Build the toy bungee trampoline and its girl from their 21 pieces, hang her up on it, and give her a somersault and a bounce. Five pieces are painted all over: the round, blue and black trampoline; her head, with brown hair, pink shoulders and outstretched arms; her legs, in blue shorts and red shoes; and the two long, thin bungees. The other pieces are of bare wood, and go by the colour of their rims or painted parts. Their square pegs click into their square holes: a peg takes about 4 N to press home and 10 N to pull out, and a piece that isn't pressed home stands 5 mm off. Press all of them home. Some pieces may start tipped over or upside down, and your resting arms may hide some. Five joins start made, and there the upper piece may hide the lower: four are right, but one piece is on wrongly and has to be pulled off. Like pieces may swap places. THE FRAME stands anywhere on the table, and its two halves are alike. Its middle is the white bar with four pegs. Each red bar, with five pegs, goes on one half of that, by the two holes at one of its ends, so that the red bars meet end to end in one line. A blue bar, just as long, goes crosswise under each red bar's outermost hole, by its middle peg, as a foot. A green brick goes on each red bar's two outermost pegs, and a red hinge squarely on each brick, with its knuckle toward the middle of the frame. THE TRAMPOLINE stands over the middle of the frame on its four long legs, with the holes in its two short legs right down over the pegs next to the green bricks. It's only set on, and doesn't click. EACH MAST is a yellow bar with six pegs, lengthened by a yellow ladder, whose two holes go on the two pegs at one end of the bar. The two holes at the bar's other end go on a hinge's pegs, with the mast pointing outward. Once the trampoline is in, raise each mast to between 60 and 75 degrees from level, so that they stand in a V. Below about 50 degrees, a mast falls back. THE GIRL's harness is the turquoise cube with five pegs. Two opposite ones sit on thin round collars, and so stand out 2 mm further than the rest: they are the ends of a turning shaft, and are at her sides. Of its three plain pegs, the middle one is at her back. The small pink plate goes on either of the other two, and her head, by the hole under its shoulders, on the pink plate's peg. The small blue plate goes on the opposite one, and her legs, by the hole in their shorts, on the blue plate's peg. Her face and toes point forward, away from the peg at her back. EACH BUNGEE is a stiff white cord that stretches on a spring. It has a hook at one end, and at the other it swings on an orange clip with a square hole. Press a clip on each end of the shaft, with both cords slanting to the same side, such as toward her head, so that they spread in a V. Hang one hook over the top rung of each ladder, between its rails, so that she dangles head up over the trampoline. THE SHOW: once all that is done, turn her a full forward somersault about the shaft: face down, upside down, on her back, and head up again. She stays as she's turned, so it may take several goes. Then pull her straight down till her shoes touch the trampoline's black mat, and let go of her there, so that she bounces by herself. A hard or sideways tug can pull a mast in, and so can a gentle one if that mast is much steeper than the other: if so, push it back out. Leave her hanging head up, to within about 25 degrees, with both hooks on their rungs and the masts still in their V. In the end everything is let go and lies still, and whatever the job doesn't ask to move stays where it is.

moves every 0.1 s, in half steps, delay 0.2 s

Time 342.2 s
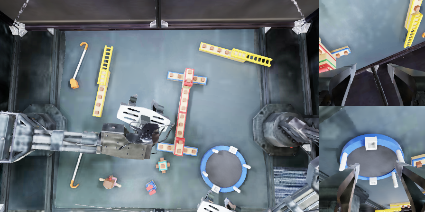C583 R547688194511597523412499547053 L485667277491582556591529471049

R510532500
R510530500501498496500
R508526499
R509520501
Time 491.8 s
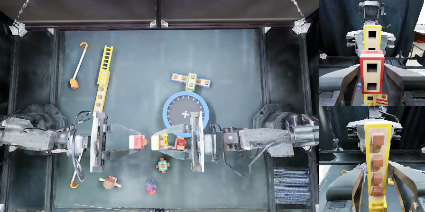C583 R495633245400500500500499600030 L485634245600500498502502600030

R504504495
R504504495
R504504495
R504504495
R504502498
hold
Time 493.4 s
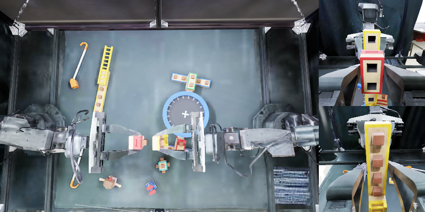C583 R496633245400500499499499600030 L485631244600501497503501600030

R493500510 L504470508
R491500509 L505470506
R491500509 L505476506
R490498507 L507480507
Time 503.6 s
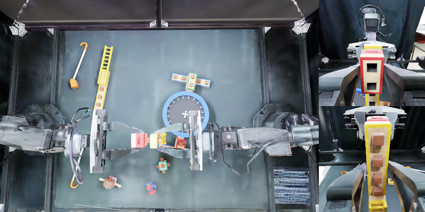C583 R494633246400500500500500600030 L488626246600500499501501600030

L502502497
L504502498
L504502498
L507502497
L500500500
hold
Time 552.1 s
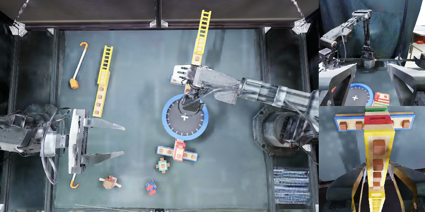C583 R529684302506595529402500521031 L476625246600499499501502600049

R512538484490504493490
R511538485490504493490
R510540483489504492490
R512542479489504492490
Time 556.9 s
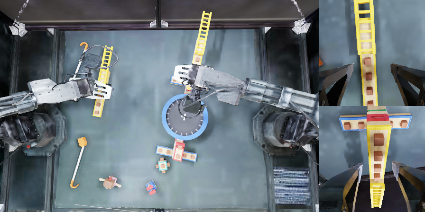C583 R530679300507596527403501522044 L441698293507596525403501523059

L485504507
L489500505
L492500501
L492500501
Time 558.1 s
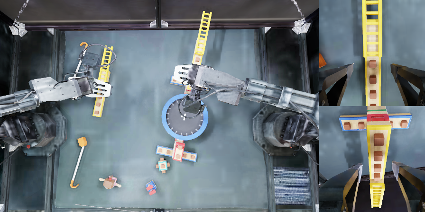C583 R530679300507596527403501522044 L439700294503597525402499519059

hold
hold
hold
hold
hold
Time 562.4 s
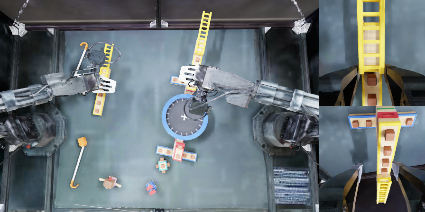C583 R535674297507596527403501523044 L442705300502597526402497519031

R551494468 L587470524501514498490
R525500483 L591474524501514498490
R510506493 L590476523500514497490
R506504495 L590478523501514496490
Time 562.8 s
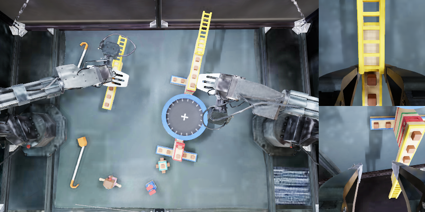C583 R546670291506596528402500522044 L454700304504596526403497524031

R506504495 L592480523501514496490
R506504495 L592482520502514497490
R504504495 L593486518502516497490
R504502495 L594490517501516496490
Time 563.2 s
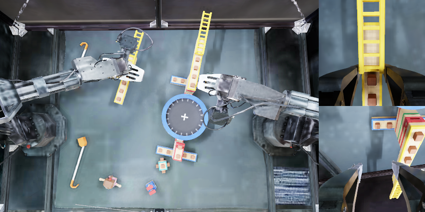C583 R546670291506596527402500521044 L469698309506597525405497531031

R504502495 L593492515501516496490
R504502495 L594496514501516496490
R504502495 L595500512501516496490
R504502495 L593500511501518496490
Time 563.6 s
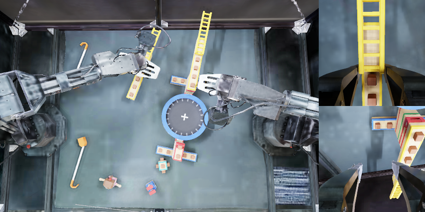C583 R546670291506596527402500522044 L483699312507597524408497539031

R502504497 L583508508501516496490
R502502497 L571514505502512494490
L559512501502510494490
L550506502504510495490
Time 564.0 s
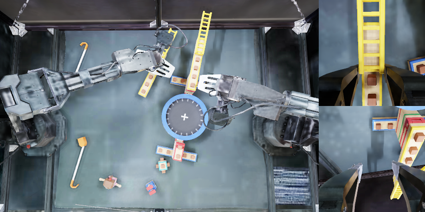C583 R547671290507596527402501522044 L495704314509597523411497546031

L544498500504510495490
L537492500502508494490
L527490500502506494490
L523492499502504494490
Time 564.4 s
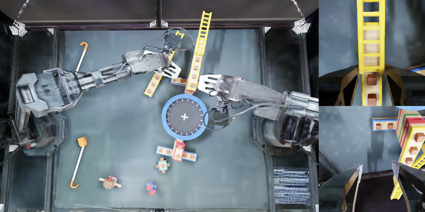C583 R547671290507596527402501522044 L501709315509597522413497549031

L520492500502504494490
L517496497502504494490
L516502499504504495490
L514506498502504497490
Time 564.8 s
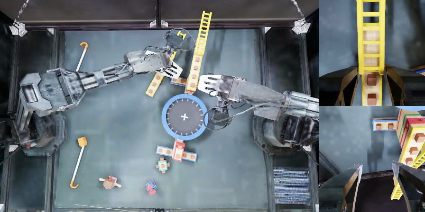C583 R547671290507596527402501522044 L502710315510597522413498549031

L511506495
L511504495
L511504495
L511504495
L509504494
L509504494
L509504494
L509504494
L504500498
L500498500502500501490
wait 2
L503498500500502500515
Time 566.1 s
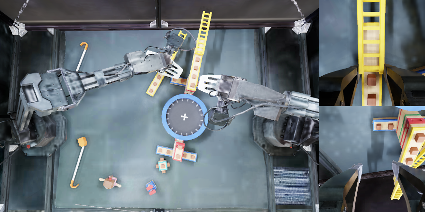C583 R547671290507596527402501522044 L503710315511597523413498550031

L503498500500502500515
L501500498500502500512
L502496501
L502496501
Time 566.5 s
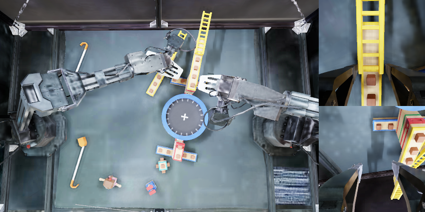C583 R547671290507596527402501522044 L503710315511597523413498550043

L502496501
L502496501
L499468494
L495442486
L495414459495500496500
L503392431490500493500
L506406413487500493500
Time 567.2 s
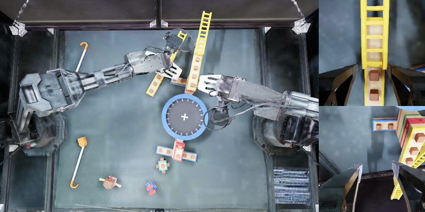C583 R547671290507596527402501522044 L501708314508597522413496549044

L504430406487502493500
L503446408487502493500
L504458441490500493500
L501462441490500493500
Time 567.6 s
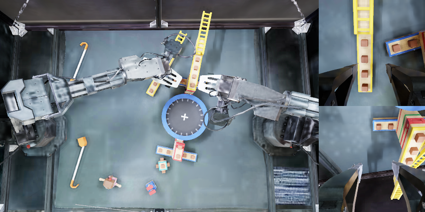C583 R547671290507596527402501522044 L500697301508599514413500548044

L495464432488498496500
L492462415486498495500
L498466434491502496500
L495468435491502496505
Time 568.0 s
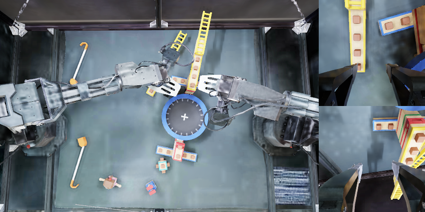C583 R547671290507596527402501522044 L498695291508599507412504547044

L489468430488500496505
L486466418485498497500
L493470438491500496500
L490474436491500499500
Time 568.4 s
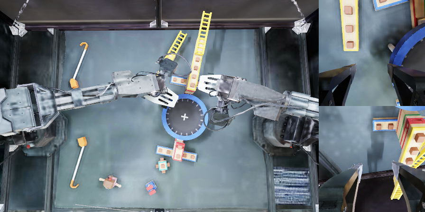C583 R547671290507596527402501522044 L495693279507600500411506546048

L485474429488500499500
L478474418486500499500
L489474437490500497500
L485476439490500497506
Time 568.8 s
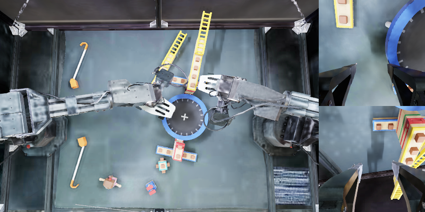C583 R547671290507596527402501522044 L492692270505600494411507544048

L478478432487498501506
L470478419484498501500
L481478437490502500500
L479480440490502500500
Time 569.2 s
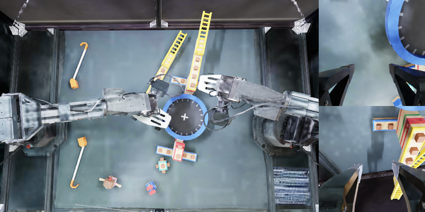C583 R547671290507596527402501522044 L488690260503599487410508542053

L471480434487498501500
L464480424485498504500
L478482442490500500500
L474484441489500502506
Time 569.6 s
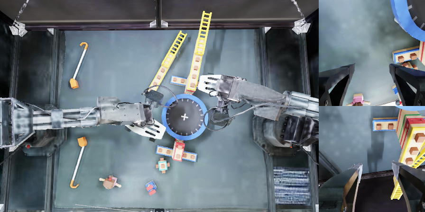C583 R547671290507596527402501522044 L482689248500598479409509541054

L467484436488498503506
L458484425486498505500
L470486443490500503500
L468486445489500505500
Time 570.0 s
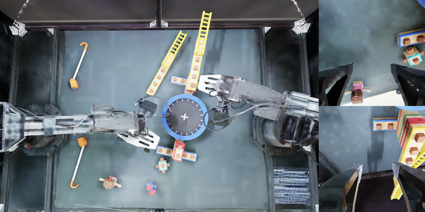C583 R547671290507596527402501522044 L476689238497596473408508539059

L460486439486498505500
L452486430485498507500
L467488446489500505500
L464490447489498505500
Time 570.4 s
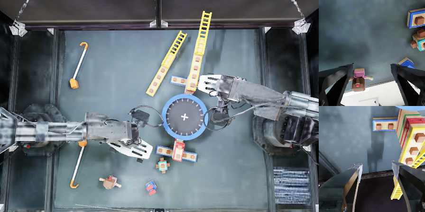C583 R547671290507596527402501522044 L470688229493594467407506537059

L455492443488498506500
L451490438487498508500
L463492449491500506500
L468496459492498504500
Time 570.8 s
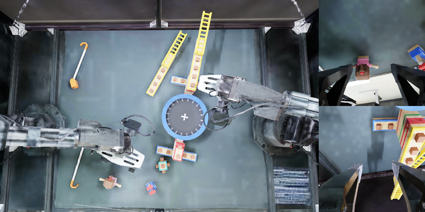C583 R547671290507596527402501522044 L462688220489591461407503535059

L471500464494498505500
L474500464494498505500
L477500466495498504500
L480498473
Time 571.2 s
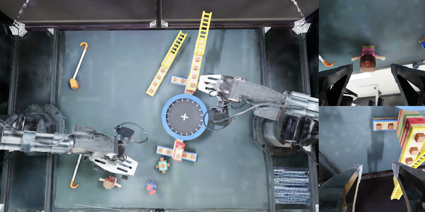C583 R547671290507596527402501522044 L457688215486590458406501534059

L485498477494500501500
L488498479
L488496479496500502500
L488496479
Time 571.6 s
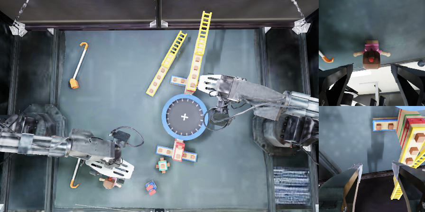C583 R547671290507596527402501522044 L453689211484588456406499533059

L485498479496500502500
L492496484
L495494489
L499494492
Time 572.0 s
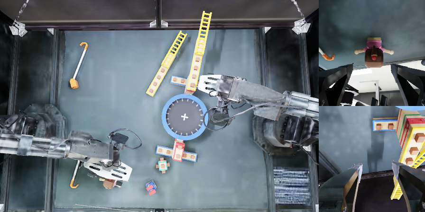C583 R547671290507596527402501522044 L451690209482588455406498533059

L499494492
L499494492
L499494492
L499494494
L499496494
L499496494
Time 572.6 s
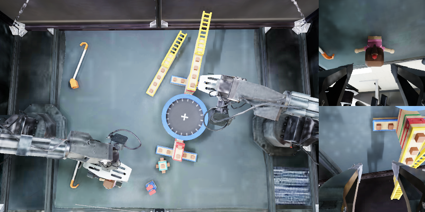C583 R547671290507596527402501522044 L451690209483587455406498533059

L499496494
L499496494
L499496494
L499496494
L499498494
L501498498
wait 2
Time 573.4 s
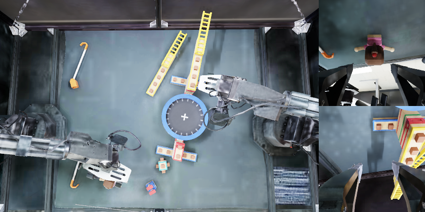C583 R547671290507596527402501522044 L451689208482587454406498533059

L499514492
L497526483
L497532480
L493532483
L494528488
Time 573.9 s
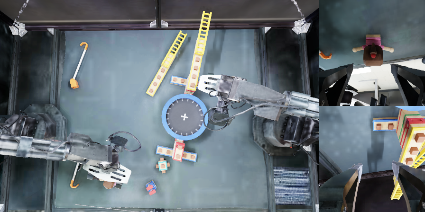C583 R547671290507596527402501522044 L451691206483587454405499533059

L494524491
L493522493
L493522493
L493522493
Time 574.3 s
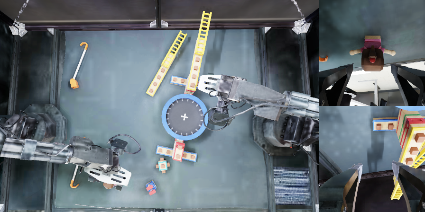C583 R547671290507596527402501522044 L450695204484587454405499532059

L493520493
L496516495
L497510498
L497508500
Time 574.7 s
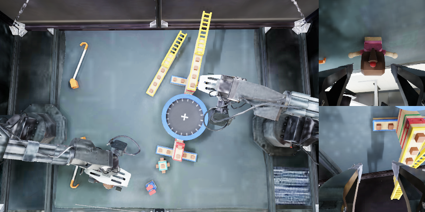C583 R547671290507596527402501522044 L450697203484587454405499532059

L497506500
L497506500
L497506500
L497506500
L497506500
L497506500
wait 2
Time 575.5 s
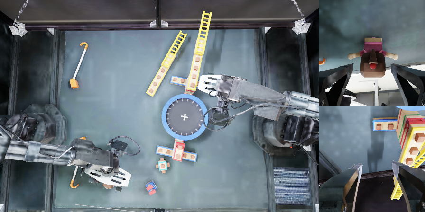C583 R547671290507596527402501522044 L450698202483587454405499533059

hold
L498500499500500500460
L498500499500500500460
L500500500498498499460
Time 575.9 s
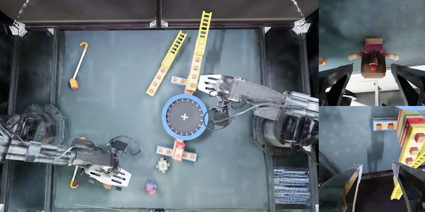C583 R547671290507596527402501522044 L449699202483587454406499533052

L500500500500500500466
L502498501500500500466
L500500503500500500466
L502500501
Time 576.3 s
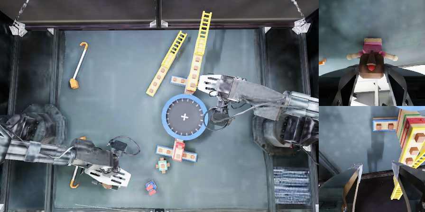C583 R547671290507596527402501522044 L449699202483587454405499533035

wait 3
L506458502501498498490
L512416501501494498490
L540390499502484497490
L561386497506478495490
L585404495506470495490
L598418495507464493490
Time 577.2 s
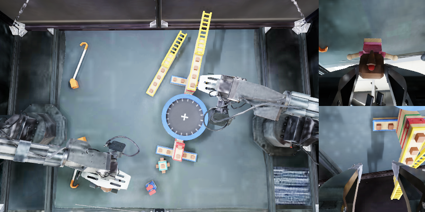C583 R547671290507596527402501522044 L452687202485588454404497527035

L599440493505464494490
L594456494504466495490
L578470495502472497490
L581478494501472496490
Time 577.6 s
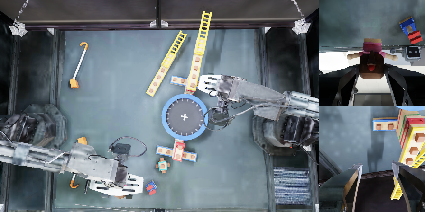C583 R547671290507596527402501522044 L467675201496590456400498506035

L586482494501470496490
L579484493499472494490
L582490493499472494490
L586496491497470493490
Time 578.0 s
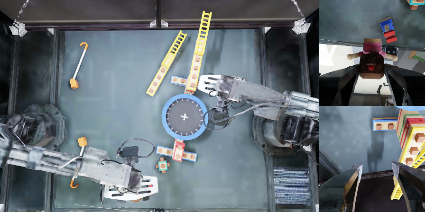C583 R547671290507596527402501522044 L480673199503590457401498490035

L583498491496472495490
L581508490496474495490
L583516491496474495490
L581518490495474494490
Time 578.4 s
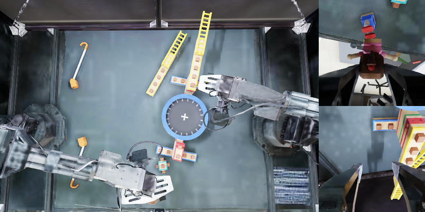C583 R547671290507596527402501522044 L493675197511590457404499473035

L573526491495476494490
L569534493495478494490
L565536493495480494490
L549540494496486495490
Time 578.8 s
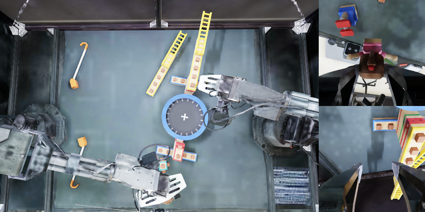C583 R547671290507596527402501522044 L503681195517589458408499461035

L535536496496490495490
L527528497495492496490
L523520499496492495490
L518516499498494496490
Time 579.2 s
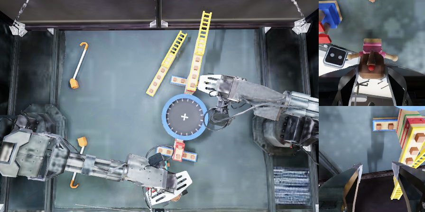C583 R547671290507596527402501522044 L511691194520589458411499454035

L513508499
L509506501
L507502500
L506502502
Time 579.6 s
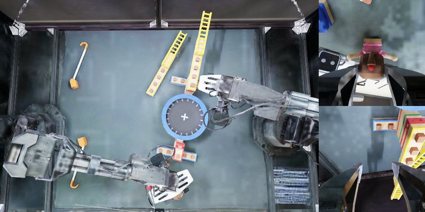C583 R547671290507596527402501522044 L513697194522588458413499451035

L506502502
L506504502
L503510502
L502508504
